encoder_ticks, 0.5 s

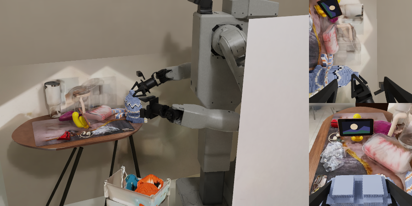R joints 13 -48 24 133 -50 -26 -36, 460 -181 172, 88 18 -43, 20 -98 0, 66. L joints -25 6 0 -125 104 41 -13, 431 76 197, 70 -72 0, 1 0 100, 62. Camera 563 1790 832, -11 -93 -34, -99 12 0
2196,1502,2316,3563,1484,1751,1635,66,1759,2118,2042,622,3229,2511,1900,62

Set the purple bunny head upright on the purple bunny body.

2199,1502,2311,3568,1478,1743,1632,90,1759,2118,2042,622,3229,2511,1900,64
